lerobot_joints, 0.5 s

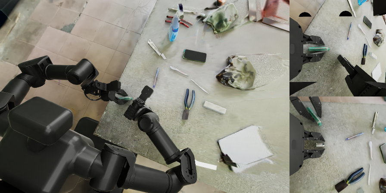R joints -8 -64 32 -138 -123 18 -84, 324 -237 17, 30 -7 -95, -23 -97 0, 33. L joints -52 28 -66 -117 88 70 36, 327 -101 19, 22 -48 -85, -91 -42 0, 32. Camera 124 -319 1051, 24 10 -96, 38 -93 0
{"right_j1.pos": -8.1, "right_j2.pos": -64.5, "right_j3.pos": 32.1, "right_j4.pos": -138.5, "right_j5.pos": -122.6, "right_j6.pos": 18.3, "right_j7.pos": -84.2, "right_grip.pos": 30, "left_j1.pos": -51.8, "left_j2.pos": 28.2, "left_j3.pos": -66.4, "left_j4.pos": -116.9, "left_j5.pos": 87.7, "left_j6.pos": 69.9, "left_j7.pos": 35.7, "left_grip.pos": 30}

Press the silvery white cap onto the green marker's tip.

{"right_j1.pos": -11.8, "right_j2.pos": -66.9, "right_j3.pos": 36.1, "right_j4.pos": -139.4, "right_j5.pos": -123.7, "right_j6.pos": 15.3, "right_j7.pos": -83.1, "right_grip.pos": 31, "left_j1.pos": -51.8, "left_j2.pos": 28.3, "left_j3.pos": -66.4, "left_j4.pos": -117.0, "left_j5.pos": 87.7, "left_j6.pos": 69.8, "left_j7.pos": 35.7, "left_grip.pos": 30}
